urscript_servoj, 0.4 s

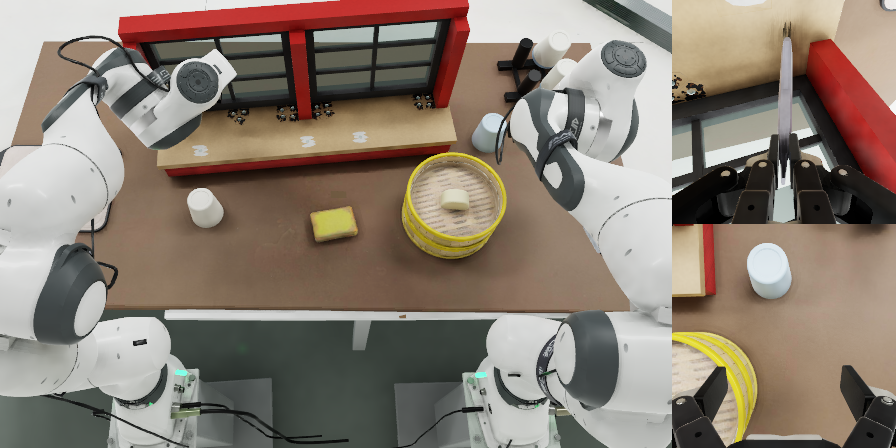R joints -14 -28 7 -143 8 130 -14, 462 -439 206, 27 2 -96, 7 -100 0, 88. L joints 7 -11 -25 -134 41 146 -46, 580 318 197, 54 31 -78, -10 94 31, 11. Camera -175 -22 1135, 42 1 -91, 0 -100 -1
servoj([-0.2387, -0.4818, 0.1265, -2.4976, 0.1421, 2.2699, -0.2419]) # right
rq_move(0) # right
servoj([0.1192, -0.1978, -0.4427, -2.3326, 0.7139, 2.5429, -0.8055]) # left
rq_move(224) # left

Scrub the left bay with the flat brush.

servoj([0.0749, -0.0361, -0.5485, -2.1610, 0.7720, 2.3965, -0.9343]) # left
rq_move(255) # left
